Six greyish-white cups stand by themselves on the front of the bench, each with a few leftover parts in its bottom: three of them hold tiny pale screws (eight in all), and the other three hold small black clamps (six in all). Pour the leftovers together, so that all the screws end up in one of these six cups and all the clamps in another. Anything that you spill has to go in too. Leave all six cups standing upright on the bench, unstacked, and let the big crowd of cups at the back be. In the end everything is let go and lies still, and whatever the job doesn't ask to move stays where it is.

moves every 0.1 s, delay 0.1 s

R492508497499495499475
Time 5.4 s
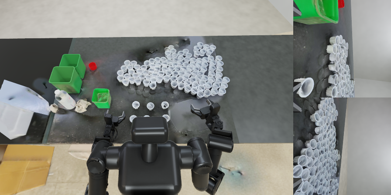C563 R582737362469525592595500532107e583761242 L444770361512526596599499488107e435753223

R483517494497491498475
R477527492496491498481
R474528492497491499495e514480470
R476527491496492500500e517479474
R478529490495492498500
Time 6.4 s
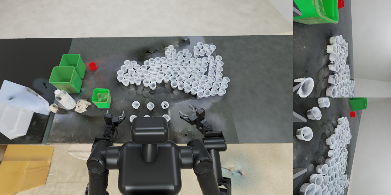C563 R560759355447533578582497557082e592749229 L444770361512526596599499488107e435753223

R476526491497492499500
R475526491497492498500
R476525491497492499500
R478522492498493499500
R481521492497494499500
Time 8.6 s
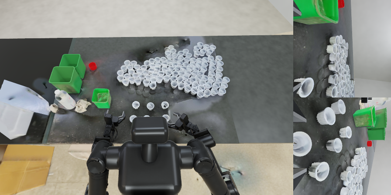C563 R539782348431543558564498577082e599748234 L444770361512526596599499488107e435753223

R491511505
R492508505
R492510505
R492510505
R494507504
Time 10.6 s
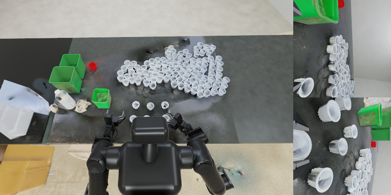C563 R532789353431543558563499577054e598753241 L444770361512526596599499488107e435753223

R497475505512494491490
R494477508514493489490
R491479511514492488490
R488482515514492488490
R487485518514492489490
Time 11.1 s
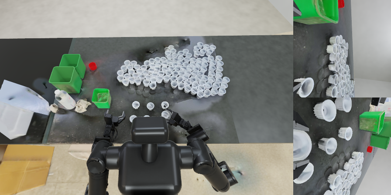C563 R530779358433544560551469580054e603752248 L444770361512526596599499488107e435753223

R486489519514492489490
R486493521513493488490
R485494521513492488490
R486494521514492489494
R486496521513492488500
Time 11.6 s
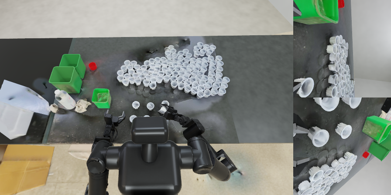C563 R523776368433543561531441574045e607753261 L444770361512526596599499488107e435753223

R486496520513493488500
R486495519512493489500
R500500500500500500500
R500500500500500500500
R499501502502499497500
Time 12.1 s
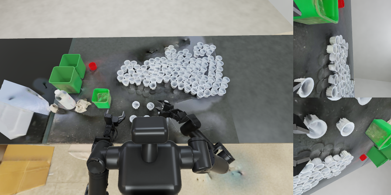C563 R520776373435543562518429568045e607754270 L444770361512526596599499488107e435753223

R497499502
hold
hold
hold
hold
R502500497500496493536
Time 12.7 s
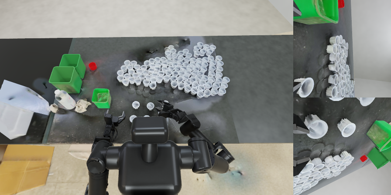C563 R519775374435543562517428567045e608753272 L444770361512526596599499488107e435753223

R503500495500492486536
R504497496500490483525
R504497495500490483508
R504498496501491483500
R503499495500491483500
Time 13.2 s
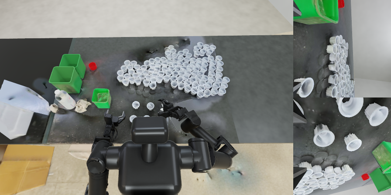C563 R522777371442563552484429568080e612749280 L444770361512526596599499488107e435753223

R502499495500490484500
R503499496501490484500
R504500496500491483500
R503500496500491483500
R502500496501490484500
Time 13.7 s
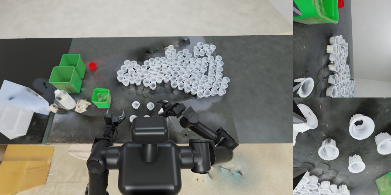C563 R524778367457580542452440564080e613745290 L444770361512526596599499488107e435753223

R503502496500490484500
R504503497500491483500
R503502498500491483500
R502502497500490484500
R502502497500490484500
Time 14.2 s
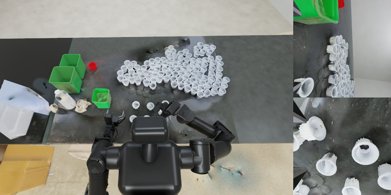C563 R526780365476590536425460553080e610743299 L444770361512526596599499488107e435753223

R501501499500495491500
R500501500500496492500
R503503498500494488500
R500502498500494490500
R501502498500494490500e496491517
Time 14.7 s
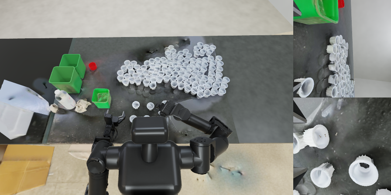C563 R528781364491594534414476544080e607741305 L444770361512526596599499488107e435753223

R502503498499493487500e496489519
R503502499500494489500
R499500501501497495500
hold
hold
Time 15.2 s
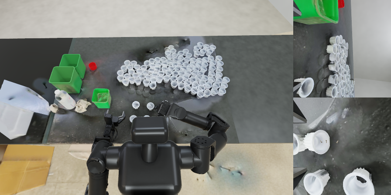C563 R528782363502594534408488538080e605739311 L444770361512526596599499488107e435753223

hold
hold
R500512499498500499500
R501522498498501498500
R500518497
R499516497498500499500
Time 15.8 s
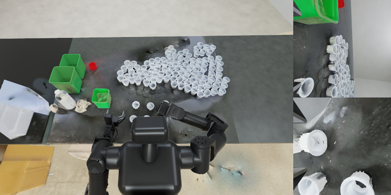C563 R528787363504595532408491539080e604740311 L444770361512526596599499488107e435753223

R499516499498501499500e499496506
R500516498498501498500e499495506
R501511500
R500507500
R500506500499500499494
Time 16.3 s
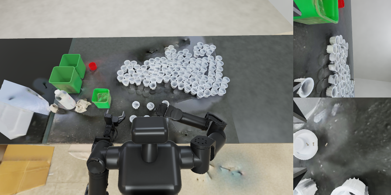C563 R528793362507595530408494540080e603740312 L444770361512526596599499488107e435753223

R500507500499501499494
R500507499499501499495
R500506499e499494507
R500507499498500499500e500493508
R501504501
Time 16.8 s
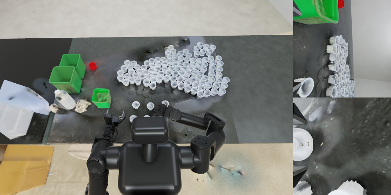C563 R528797362509596528409496541075e602740313 L444770361512526596599499488107e435753223

R500502501500500499471
R499502499500500500471
R500501500500500500480
R500501500500500500494e501496503
R500501500500500500494e501496503
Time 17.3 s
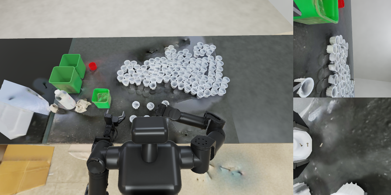C563 R528797362509595528409497540052e602739314 L444770361512526596599499488107e435753223

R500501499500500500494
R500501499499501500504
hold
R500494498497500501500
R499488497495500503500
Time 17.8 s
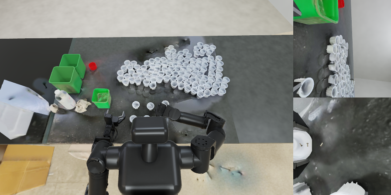C563 R528797361509596525409498541052e603738314 L444770361512526596599499488107e435753223

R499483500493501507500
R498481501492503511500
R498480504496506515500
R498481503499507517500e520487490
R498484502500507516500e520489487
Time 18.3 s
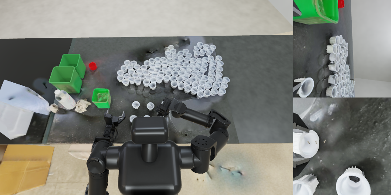C563 R526789361488598515414482547047e607734313 L444770361512526596599499488107e435753223

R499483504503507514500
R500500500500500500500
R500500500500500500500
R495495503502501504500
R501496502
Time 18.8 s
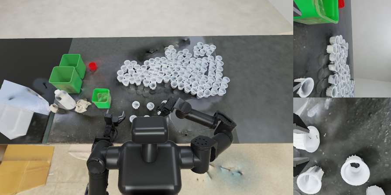C563 R526786362478596518419472551047e612732310 L444770361512526596599499488107e435753223

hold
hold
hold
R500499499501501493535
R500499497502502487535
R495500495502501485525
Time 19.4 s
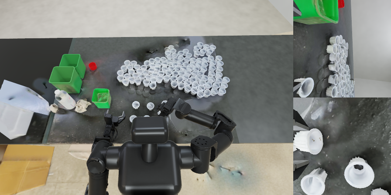C563 R527786362489597520417480552074e609733312 L444770361512526596599499488107e435753223

R497503496502501485508
R497512498502501485500
R498518499502501486500
R498513498501500492500e487495515
R498510499e496490512
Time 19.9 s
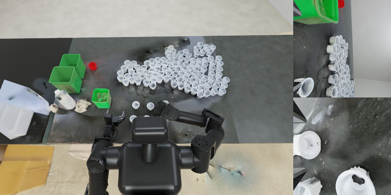C563 R526791360512597523416498554081e600737318 L444770361512526596599499488107e435753223

R501509503
R501510501
R500507500
R500507499500500499493
R500507500500500499493e499492507
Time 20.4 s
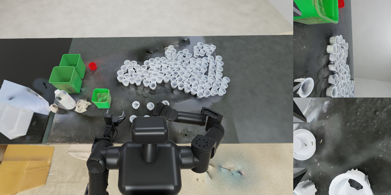C563 R527795361513596524416498554080e600734320 L444770361512526596599499488107e435753223

R500507499499500500495e499490508
R501504502
R501505501
R501504500500501500469
R500503500500500500469
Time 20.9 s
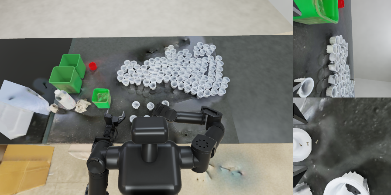C563 R527798360513596523416498554066e599733322 L444770361512526596599499488107e435753223

R500502500500500500479e499494505
R500501500500500499493e499494505
R500501500500500499492
R500501500500500500493
hold
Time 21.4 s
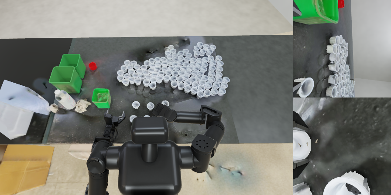C563 R526798361513596523416498554052e599732322 L444770361512526596599499488107e435753223

R500496499498500501490
R500491499497500502490
R500486500493500505490
R500483502489500508490
R500483505489501509490e510481504
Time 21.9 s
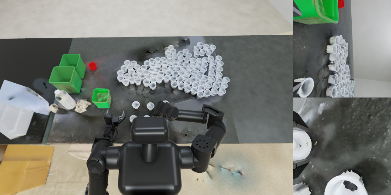C563 R526794358506599511415499553052e601730322 L444770361512526596599499488107e435753223

R501485506490501508490e508482505
R502490506495501504490
R502495506
R500498502
R500499502
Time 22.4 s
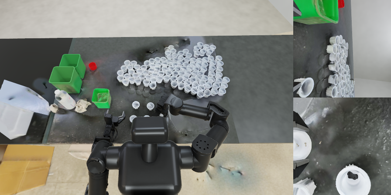C563 R526791359499600501416498554052e604725323 L444770361512526596599499488107e435753223

R500499502
R500499501
hold
hold
hold
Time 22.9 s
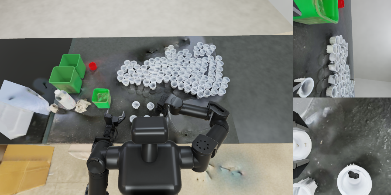C563 R526791360499600502416498554052e605725322 L444770361512526596599499488107e435753223

R499492500504503506490
R499484501507505512490
R500482502508506514490
R499482503508507514490
R497484504508507514490
